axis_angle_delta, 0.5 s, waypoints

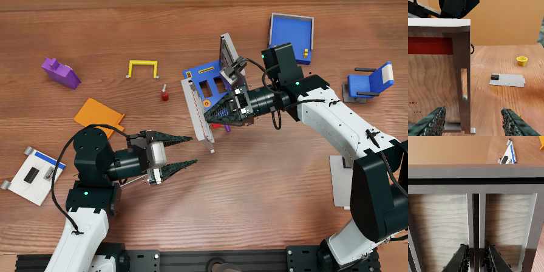R 295 26 217, -22 96 -18, 16 -15 -98, 11. L 216 70 237, 21 -98 -7, -97 -20 -11, 40. Camera 18 46 899, 33 -1 -95, -3 -100 0

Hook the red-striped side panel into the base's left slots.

right rotation: 0.82 0.29 0.49 0.1; gripper: 0.0
left position: 1.4 -2.3 0.0; rotation: 0.18 -0.06 0.98 2.5; gripper: 4.1
